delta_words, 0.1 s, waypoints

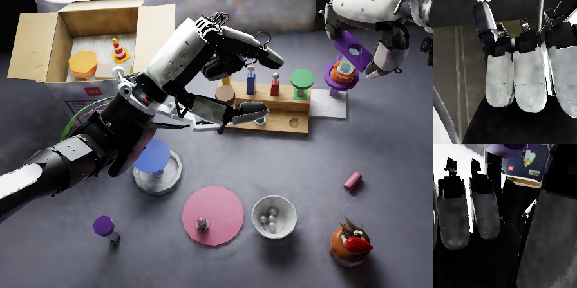R 160 536 434, -44 88 -17, 60 15 -78, 59, tips 38 113 70, 42 30 76, 22 73 5, 37 71 -9, 48 71 -25. L 27 482 342, 83 -19 -53, 31 -64 70, 44, tips 44 -106 72, 44 -37 75, 22 -72 11, 34 -72 -3, 47 -70 -18. Camera 712, -7 88 47, 100 8 0

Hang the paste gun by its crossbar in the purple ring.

R left 2 away 5 tipnear 4 tipright 2 close 13t500500500i500500500l500500500 L right 0 tipleft 1 open 6t500501500i500499500r500500500
